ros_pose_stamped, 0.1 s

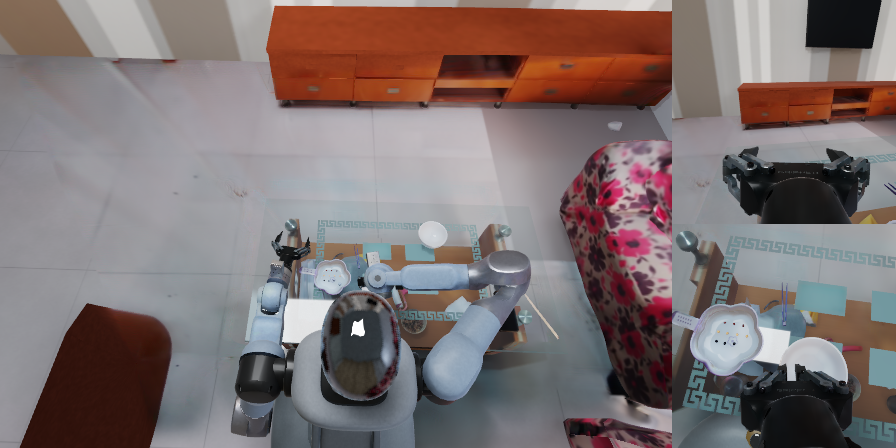R 372 -72 80, 29 5 -95, 17 -99 0, 13. L 537 205 147, 95 -16 -28, -16 -99 0, 103. Camera -97 42 1384, 48 1 -88, 3 -100 1
right_pose: {position: {x: 0.3720, y: -0.0725, z: 0.0805}, orientation: {x: -0.985, y: -0.082, z: -0.150, w: 0.013}}
right_gripper: {position: 0.0131}
left_pose: {position: {x: 0.5374, y: 0.2048, z: 0.1466}, orientation: {x: 0.796, y: -0.067, z: 0.599, w: 0.048}}
left_gripper: {position: 0.1034}

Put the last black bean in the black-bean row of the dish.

right_pose: {position: {x: 0.3536, y: -0.0930, z: 0.0814}, orientation: {x: -0.985, y: -0.087, z: -0.149, w: 0.015}}
right_gripper: {position: 0.0135}
